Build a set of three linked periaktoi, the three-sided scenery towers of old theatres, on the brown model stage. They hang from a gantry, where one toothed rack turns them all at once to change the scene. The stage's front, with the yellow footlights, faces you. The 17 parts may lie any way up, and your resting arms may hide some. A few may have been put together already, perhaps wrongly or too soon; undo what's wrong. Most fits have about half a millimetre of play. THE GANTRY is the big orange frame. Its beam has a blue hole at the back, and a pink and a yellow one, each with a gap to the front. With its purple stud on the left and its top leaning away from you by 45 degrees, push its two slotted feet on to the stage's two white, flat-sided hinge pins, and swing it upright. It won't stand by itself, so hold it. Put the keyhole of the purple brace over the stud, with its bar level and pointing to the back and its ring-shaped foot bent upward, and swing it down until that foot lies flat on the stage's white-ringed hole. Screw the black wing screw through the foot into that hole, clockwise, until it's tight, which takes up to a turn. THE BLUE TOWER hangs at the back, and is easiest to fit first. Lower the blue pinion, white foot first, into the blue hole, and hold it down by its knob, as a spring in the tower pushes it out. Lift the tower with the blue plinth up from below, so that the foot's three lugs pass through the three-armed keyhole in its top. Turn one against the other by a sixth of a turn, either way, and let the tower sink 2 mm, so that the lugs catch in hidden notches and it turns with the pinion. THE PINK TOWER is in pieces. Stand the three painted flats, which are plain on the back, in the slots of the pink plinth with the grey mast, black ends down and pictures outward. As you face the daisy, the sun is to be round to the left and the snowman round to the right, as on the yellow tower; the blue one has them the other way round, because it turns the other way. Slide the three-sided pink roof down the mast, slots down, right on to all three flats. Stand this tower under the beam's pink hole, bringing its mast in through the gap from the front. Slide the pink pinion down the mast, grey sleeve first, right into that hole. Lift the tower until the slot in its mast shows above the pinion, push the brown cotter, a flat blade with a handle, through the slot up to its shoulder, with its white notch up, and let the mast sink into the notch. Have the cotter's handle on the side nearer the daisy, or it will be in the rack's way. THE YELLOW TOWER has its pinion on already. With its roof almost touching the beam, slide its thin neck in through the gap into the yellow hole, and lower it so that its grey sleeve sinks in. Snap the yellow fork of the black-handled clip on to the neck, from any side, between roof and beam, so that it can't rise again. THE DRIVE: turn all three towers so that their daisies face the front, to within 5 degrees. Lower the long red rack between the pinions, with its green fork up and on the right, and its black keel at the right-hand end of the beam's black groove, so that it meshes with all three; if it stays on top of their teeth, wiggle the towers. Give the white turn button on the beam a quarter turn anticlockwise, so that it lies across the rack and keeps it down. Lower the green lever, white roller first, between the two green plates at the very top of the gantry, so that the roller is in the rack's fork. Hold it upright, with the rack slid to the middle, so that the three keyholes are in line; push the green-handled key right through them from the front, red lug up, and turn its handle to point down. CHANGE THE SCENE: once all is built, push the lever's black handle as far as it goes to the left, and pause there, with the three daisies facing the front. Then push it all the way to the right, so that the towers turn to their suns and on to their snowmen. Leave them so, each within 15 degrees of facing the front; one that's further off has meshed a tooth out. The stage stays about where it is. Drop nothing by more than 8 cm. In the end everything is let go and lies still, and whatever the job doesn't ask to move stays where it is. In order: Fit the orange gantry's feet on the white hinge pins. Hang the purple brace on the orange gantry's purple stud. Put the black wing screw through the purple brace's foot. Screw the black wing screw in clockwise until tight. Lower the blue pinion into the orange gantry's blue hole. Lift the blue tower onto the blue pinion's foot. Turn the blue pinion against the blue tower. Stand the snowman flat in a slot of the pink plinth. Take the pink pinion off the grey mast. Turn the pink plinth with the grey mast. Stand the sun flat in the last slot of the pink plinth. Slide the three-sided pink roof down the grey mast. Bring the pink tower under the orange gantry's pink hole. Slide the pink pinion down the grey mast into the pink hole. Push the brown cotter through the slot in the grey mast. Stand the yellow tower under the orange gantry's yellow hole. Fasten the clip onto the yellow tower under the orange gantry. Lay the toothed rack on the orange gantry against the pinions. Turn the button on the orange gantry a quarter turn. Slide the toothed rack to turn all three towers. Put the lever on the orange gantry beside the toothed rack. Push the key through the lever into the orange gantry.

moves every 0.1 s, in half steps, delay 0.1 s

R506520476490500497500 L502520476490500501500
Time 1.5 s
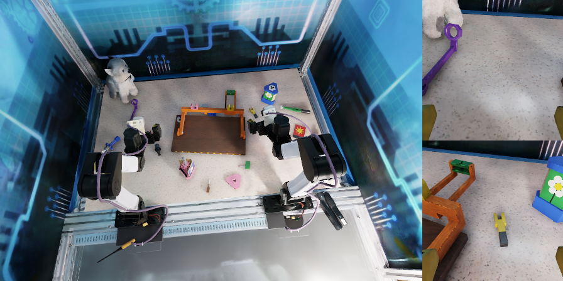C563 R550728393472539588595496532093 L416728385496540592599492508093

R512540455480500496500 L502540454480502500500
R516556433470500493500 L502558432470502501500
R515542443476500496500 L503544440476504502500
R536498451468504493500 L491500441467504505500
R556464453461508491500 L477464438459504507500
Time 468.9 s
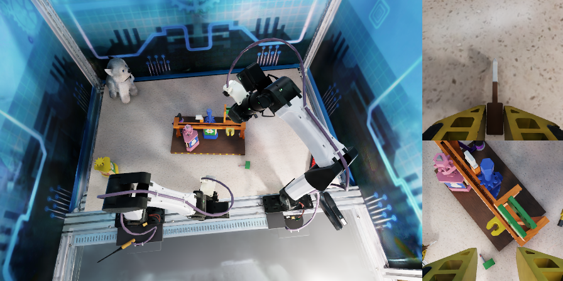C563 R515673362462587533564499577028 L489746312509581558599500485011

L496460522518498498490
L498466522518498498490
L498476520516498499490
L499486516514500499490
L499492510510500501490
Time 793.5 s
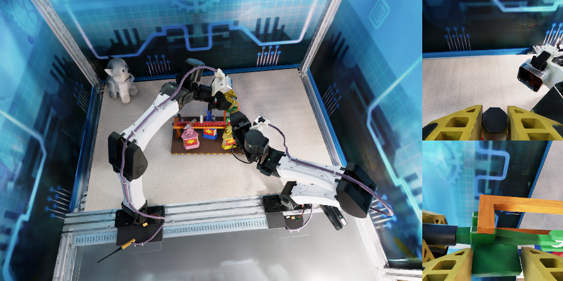C563 R514686369466509594514599496035 L518670374593536501502499400017

R498498498502498518500
R498498498501498514500
R500498498501498510500
R500498498501498508500
R500498498501498506500
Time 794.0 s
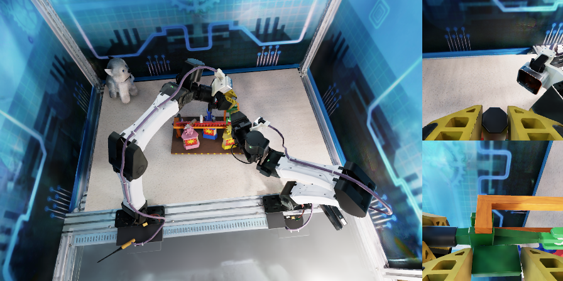C563 R514686369465507594508600496035 L518670374593536501502499400017

R500498498501498506514
R500498498501498506514
R500496496503498508508
R501492494503498508500
R501494492503498506500
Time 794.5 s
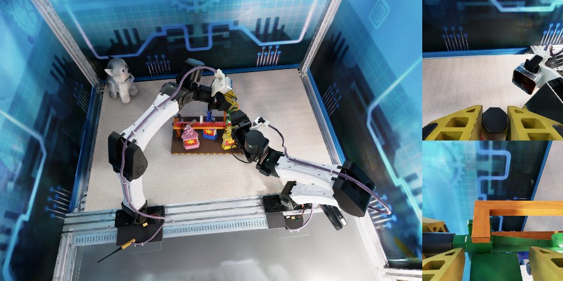C563 R514686369465506594507600496049 L518670373593536500501498400017

R499496494
R514504479498504496500
R527512466493510485500
R536522455492510479500
R540536451488512471500
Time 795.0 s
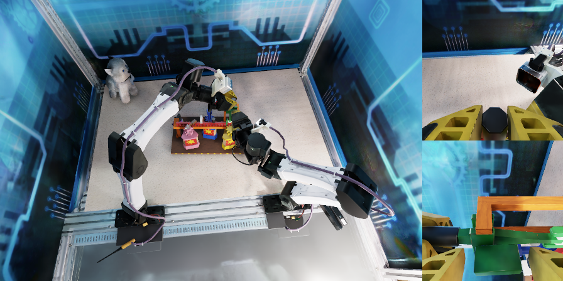C563 R515685366465505593506600497049 L518670373593536500501498400017

R523536446491498463500
R505522440496486457500
R506510456500480452500
R512506477503480446500
R512508497501478440500
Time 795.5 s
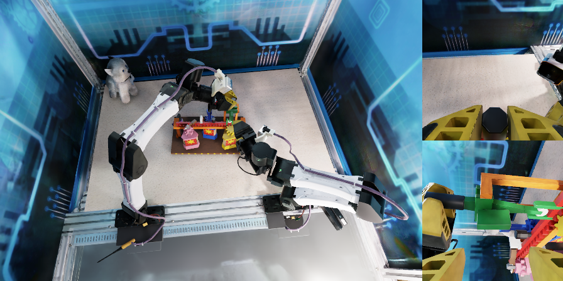C563 R516686356459511590519598497049 L518670373593536500501498400017

R511506509501476438500
R511510511501472438500
R511518509501468440500
R514522503499462440500
R516520501499458442500
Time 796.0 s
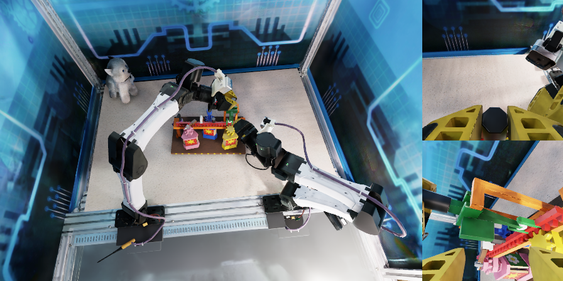C563 R520689360454526585549587500049 L518670373593536500501498400017

R519518494497452446500
R517518487496448450500
R518518471496442455500
R518516459495436461500
R528500454499432470500
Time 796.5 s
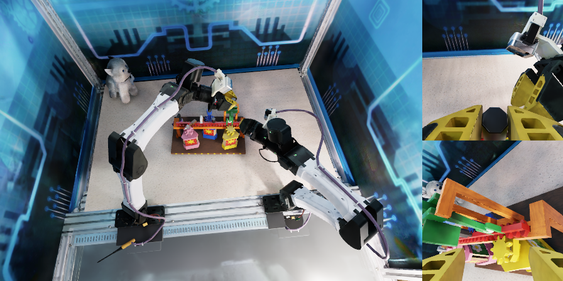C563 R528694362447543573570571509049 L518670373593536500501498400017

R536482451502430478500
R537466463507448489500
R529464470508462495500
R518472477506476499500
R517476485504484498500
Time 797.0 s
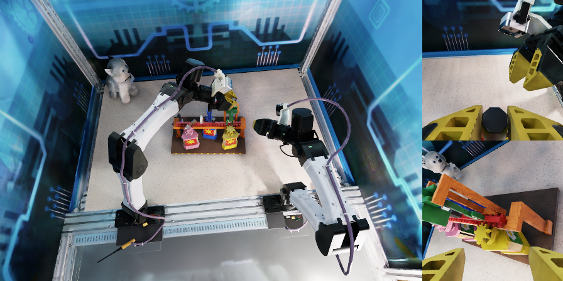C563 R539691361437547562573564526049 L518670373593536500501498400017

R517474491504490498500
R511476493504492498500
R519472492506494501500
R527468492508494503500
R521470492506494501500
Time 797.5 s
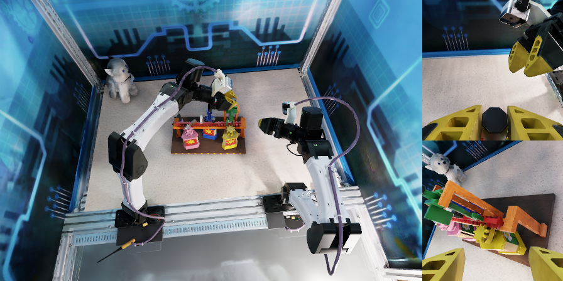C563 R544688361436544563572563528049 L518670373593536500501498400017

R503476488504490500500
R491484485502488500500
R491490487500490500500
R493490489498494500500
R495490492
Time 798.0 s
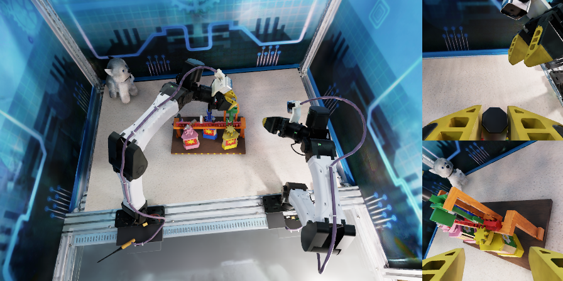C563 R546686361435542564571563531049 L518670373593536500501498400017

R497492494
R496496496
R498500496
hold
hold
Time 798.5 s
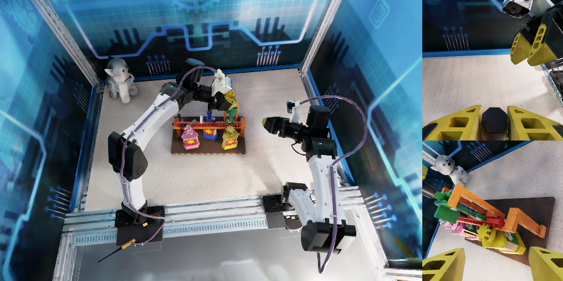C563 R546685360434543562571563532049 L518670374593536500501498400017

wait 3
L488500497500502498500
L476502496502504500500
L468504495
L462508497
L458508498498500502500
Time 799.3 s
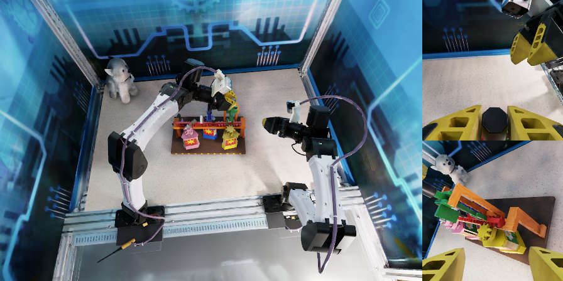C563 R546685360434543562571563532049 L518670373594535500500500400017

L454512502
L452514502494496503500
L452516502494496505500
L451518504492496505500
L453522504492496505500
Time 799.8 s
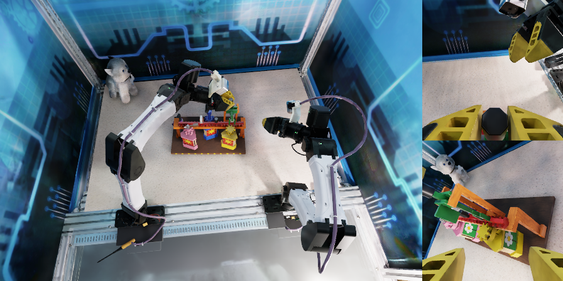C563 R546685360434543562571563532049 L515670373594533499499501400017

L456520502491496507500
L462520503493496507500
L466518503491496507500
L468518501491494507500
L468518501491494507500
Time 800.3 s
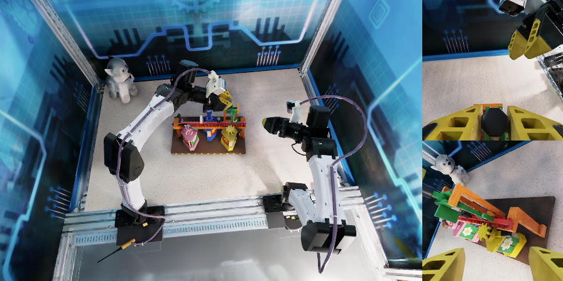C563 R546685360434543562571563532049 L514670373594533499499501400017

L470518501491494507500
L474516502491496507500
L482512500494498505500
L488508499496498504500
L496504498
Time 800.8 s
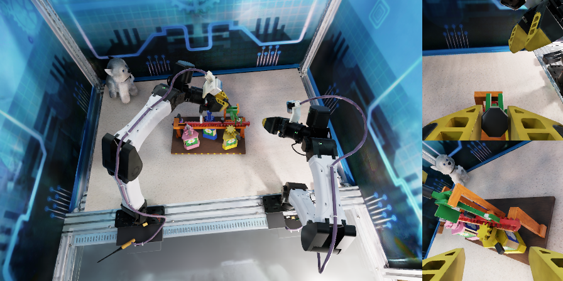C563 R546685360434543562571563532049 L510672374594535499500499400017

hold
hold
hold
hold
hold
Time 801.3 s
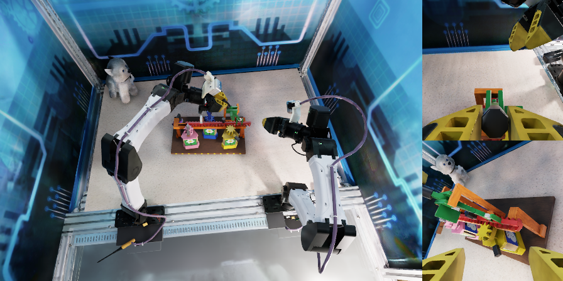C563 R546685360434543562571563532049 L509672374594535500500498400017

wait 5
L498502500
L496504500
L496502500
L496502500
L496502500
L496502502
L496502502
L498504502
L498504502
L498504502
L506498501
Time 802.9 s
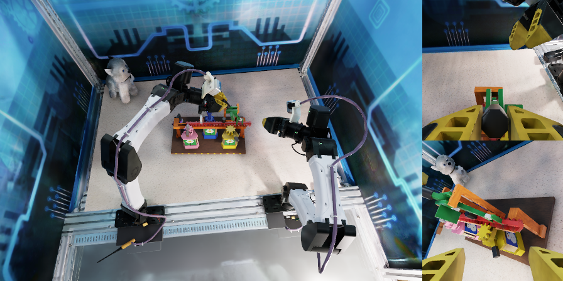C563 R546685360434543562571563532049 L509672373593536500501498400017

L516492501498498502500
L522488502
L532484503500498500500
L540480501
L546480500
L554480501
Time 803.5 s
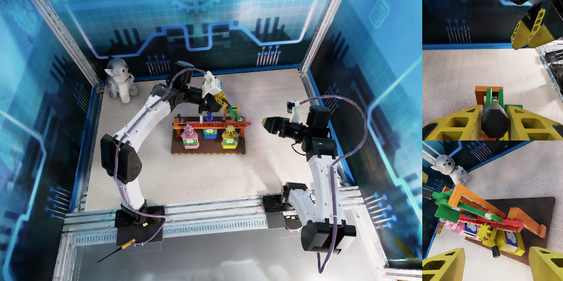C563 R546685360434543562571563532049 L509672374593538502504496400017

L558480503506502495500
L566482502507504493500
L572482500509506493500
L580486499509508491500
L583490497511510491500
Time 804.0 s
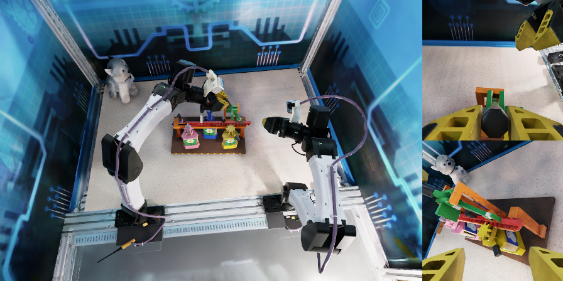C563 R546685360434543562571563532049 L511672375592539504507494400017

L579492497511510491500
L579496497511510491500
L581500497511510491500
L577502496511510491500
L577506496509512491500
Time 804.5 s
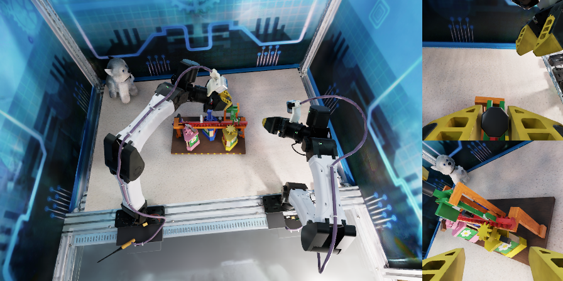C563 R546685360434543562571563532049 L514671375592539504507495400017

L575510494509512493500
L573514494507512493500
L575518494506512495500
L571518494504512494500
L567518494504510494500
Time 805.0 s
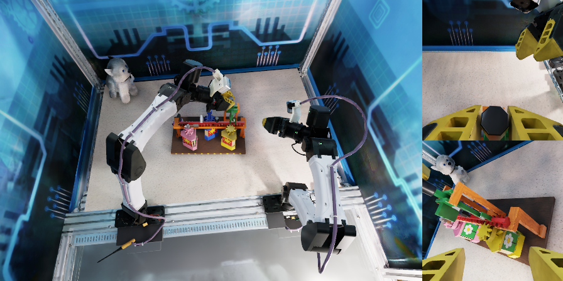C563 R546685360434543562571563532049 L516671375592538504506496400017

L561518493504510494500
L555518495502508496500
L553516494502508496500
L551516494502508496500
L547516494502508498500
